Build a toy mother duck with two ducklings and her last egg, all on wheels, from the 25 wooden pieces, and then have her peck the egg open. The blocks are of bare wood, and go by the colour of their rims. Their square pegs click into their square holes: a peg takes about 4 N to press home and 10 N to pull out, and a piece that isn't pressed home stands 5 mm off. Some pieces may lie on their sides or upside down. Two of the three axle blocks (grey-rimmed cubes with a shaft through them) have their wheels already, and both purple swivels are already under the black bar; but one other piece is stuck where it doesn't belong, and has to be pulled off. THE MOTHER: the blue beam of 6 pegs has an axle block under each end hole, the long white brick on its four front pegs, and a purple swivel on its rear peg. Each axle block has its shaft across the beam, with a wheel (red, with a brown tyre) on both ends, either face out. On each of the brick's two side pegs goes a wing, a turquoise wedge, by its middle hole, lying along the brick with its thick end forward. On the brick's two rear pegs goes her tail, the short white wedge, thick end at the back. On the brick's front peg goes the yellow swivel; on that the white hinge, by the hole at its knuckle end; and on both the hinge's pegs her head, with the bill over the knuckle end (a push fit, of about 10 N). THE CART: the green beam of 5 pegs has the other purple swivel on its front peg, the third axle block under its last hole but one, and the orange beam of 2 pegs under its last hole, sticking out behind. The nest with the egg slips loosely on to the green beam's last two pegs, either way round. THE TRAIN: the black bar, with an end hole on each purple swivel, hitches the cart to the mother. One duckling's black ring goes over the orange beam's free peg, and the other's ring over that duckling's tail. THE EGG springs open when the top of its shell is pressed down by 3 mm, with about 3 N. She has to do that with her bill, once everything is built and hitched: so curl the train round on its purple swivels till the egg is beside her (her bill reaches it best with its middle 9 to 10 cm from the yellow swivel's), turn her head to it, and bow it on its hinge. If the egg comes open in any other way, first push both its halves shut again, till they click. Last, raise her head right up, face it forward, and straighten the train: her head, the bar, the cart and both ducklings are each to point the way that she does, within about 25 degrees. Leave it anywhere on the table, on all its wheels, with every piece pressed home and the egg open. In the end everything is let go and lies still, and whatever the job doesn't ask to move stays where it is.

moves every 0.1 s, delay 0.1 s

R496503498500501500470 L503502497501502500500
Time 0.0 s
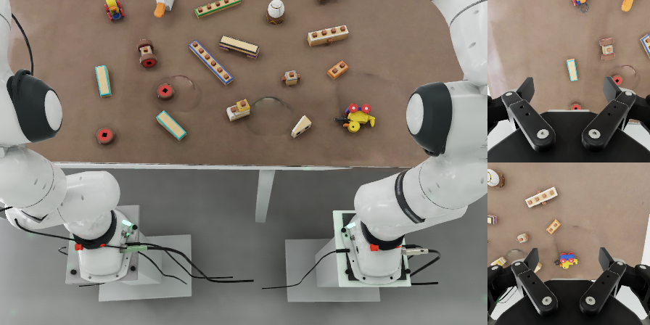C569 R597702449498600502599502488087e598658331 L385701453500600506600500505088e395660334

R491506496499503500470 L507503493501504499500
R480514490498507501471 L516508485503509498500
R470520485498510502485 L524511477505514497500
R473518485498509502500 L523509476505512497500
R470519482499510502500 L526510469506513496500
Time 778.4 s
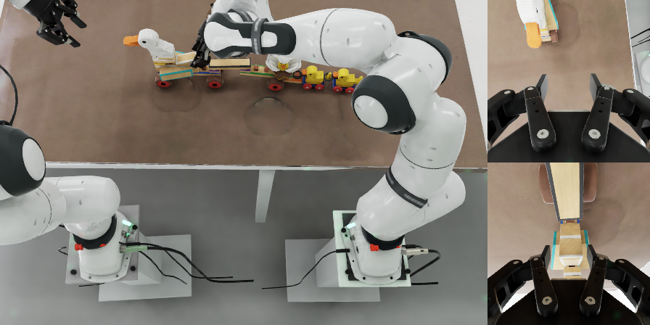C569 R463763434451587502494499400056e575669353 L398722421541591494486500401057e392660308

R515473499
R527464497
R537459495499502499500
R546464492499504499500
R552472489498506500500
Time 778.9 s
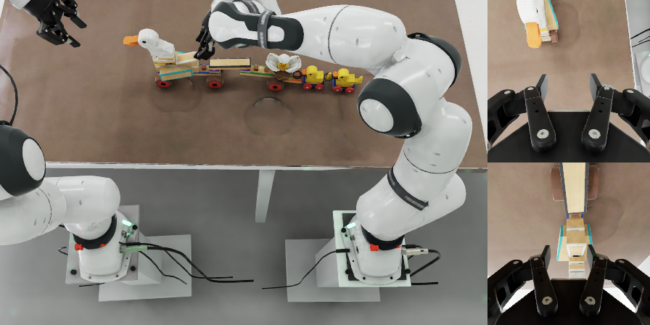C569 R468755436451587504493500400056e578667350 L398722421541591494486500401057e392660308

R551482485498506500500
R553489484498506500500
R555492483498506500500
R557493484499506500500
R544494485499504500500
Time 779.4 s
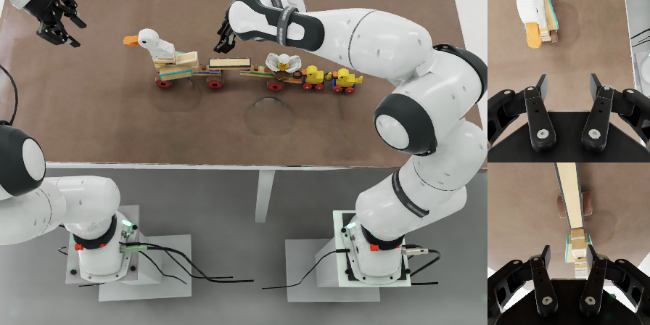C569 R484748436453588507483499401056e583661339 L398722421541591494486500401057e392660308

R544494484499504500500
R545493484499505500500
R551493484499506501500
R541494485499504501500
R543493485499504501500
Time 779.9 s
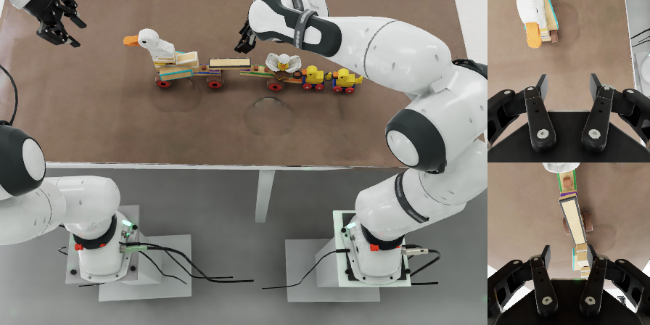C569 R499747435455589511475499403056e587658329 L398722421541591494486500401057e392660308

R545492484499504501500
R550492485499506501500
R540493485500504502500
R541493485500504502500
R542493484500504502500
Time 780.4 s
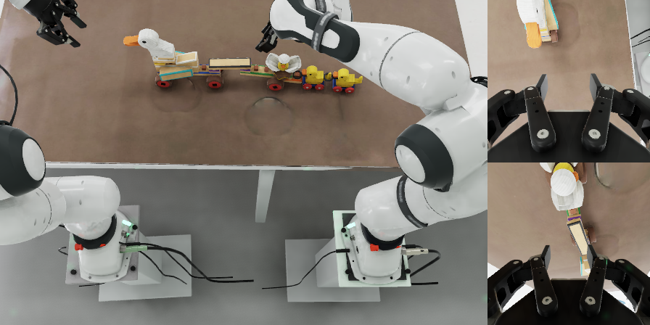C569 R514745434458590513467499405056e590657320 L398722421541591494486500401057e392660308

R548492484500506501500
R538493485500504502500
R539492484500504502500
R541492484500504502500
R547492485500506501500
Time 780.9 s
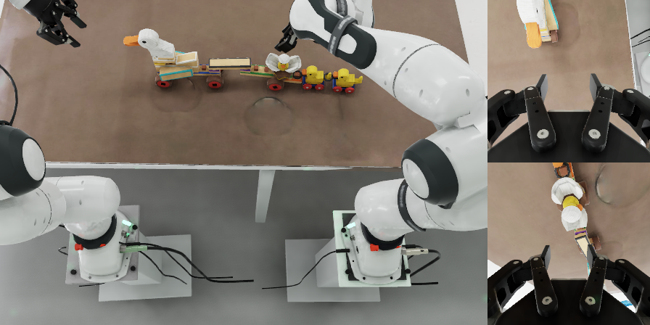C569 R528743433460590517460499408056e593657312 L398722421541591494486500401057e392660308

R537494486500504502500
R539493485500504501500
R541494484500504501500
R545493485500505501500
R538494486500504500500
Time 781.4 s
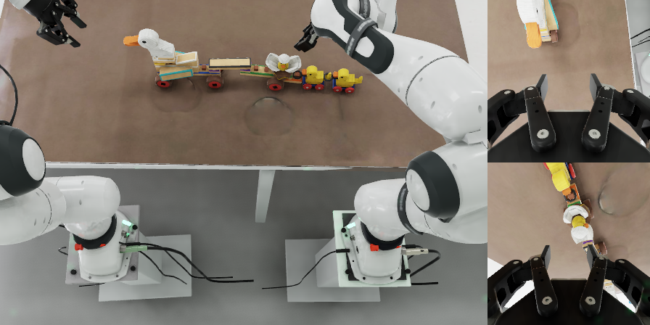C569 R542741432461590519452498412056e594657306 L398722421541591494486500401057e392660308

R535495486501503500500
R530496486501502499500
R528497486
R526498486501501499500
R523498487
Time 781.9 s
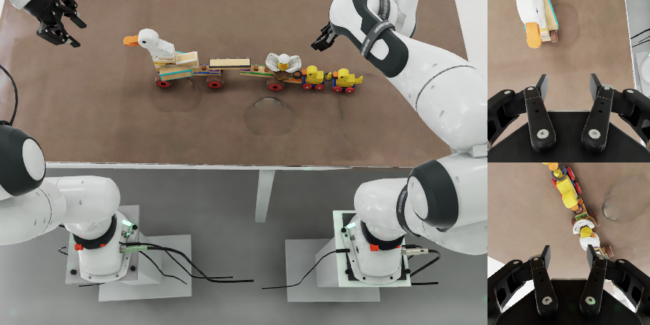C569 R553739431462590521447498415056e594658301 L398722421541591494486500401057e392660308

R520498487501500499500
R518498487
R517498488501500499500
R516498488
R516499488
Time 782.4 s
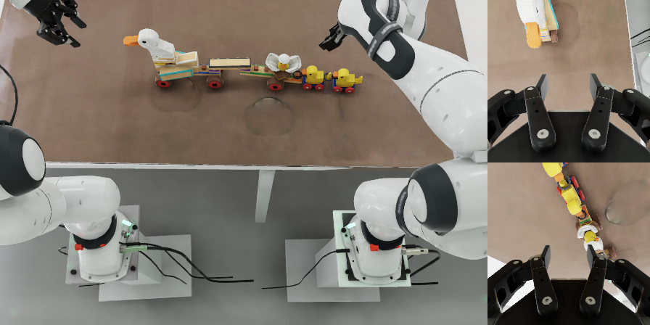C569 R558738431463590523444498417056e594659299 L398722421541591494486500401057e392660308

R514499487
R511499488
R508499488
R506500488
R506500488
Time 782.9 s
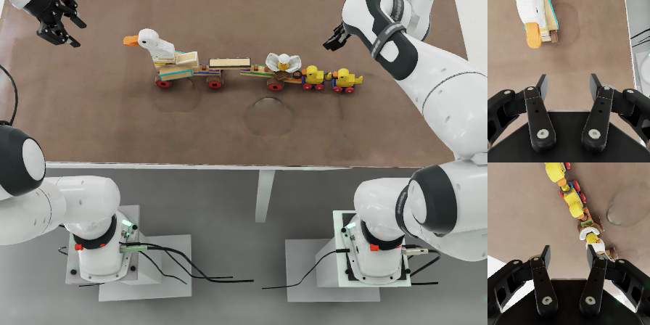C569 R560738431464590523443498418056e594659297 L398722421541591494486500401057e392660308

R506500488
R505499490
R503499493
R501499496
hold
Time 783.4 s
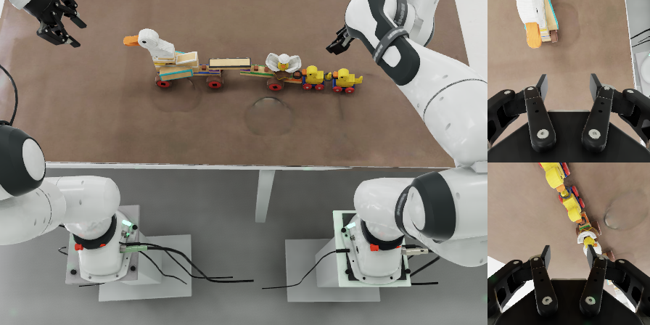C569 R562738428464591523445499416056e594660295 L398722421541591494486500401057e392660308

R498501501
R497501502
R497500503
R497500503
R498500503
R498500503
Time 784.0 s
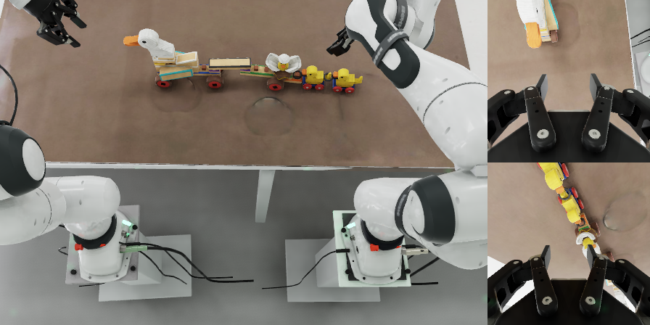C569 R562738427465591523445500416056e594660294 L398722421541591494486500401057e392660308

R498500503
R498500503
R498500503
R499500503
R499500503
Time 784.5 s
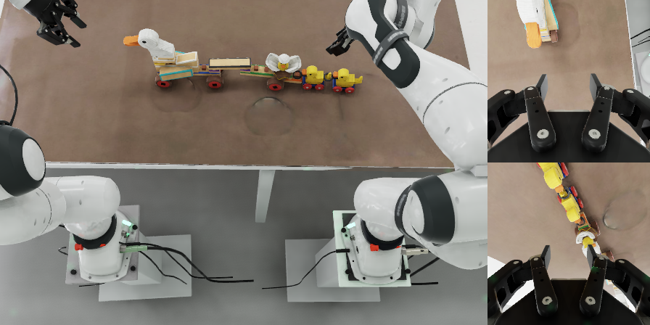C569 R562738427464590523445499416056e594660294 L398722421541591494486500401057e392660308

R499500503
R499500503
R499500503
R500499503
R500499502
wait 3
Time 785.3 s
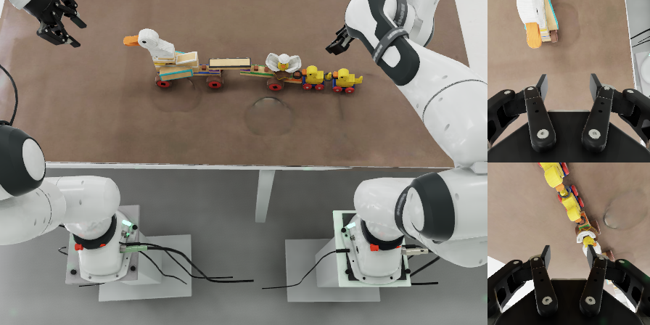C569 R561738428464590523445499416056e594660295 L398722421542591494486500401057e392660308

hold
hold
hold
hold
hold
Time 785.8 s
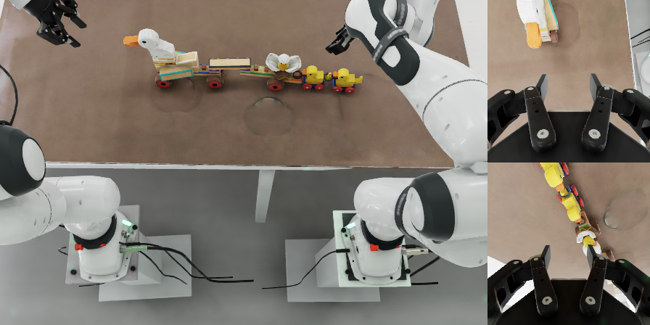C569 R561738428464590523445499416056e594660295 L398722421542591494486500401057e392660308

hold
hold
hold
hold
hold
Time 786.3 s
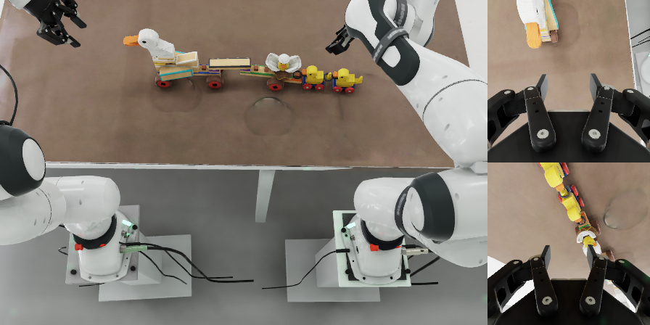C569 R561738428464590523445499416056e594660295 L398722421542591494486500401057e392660308

done
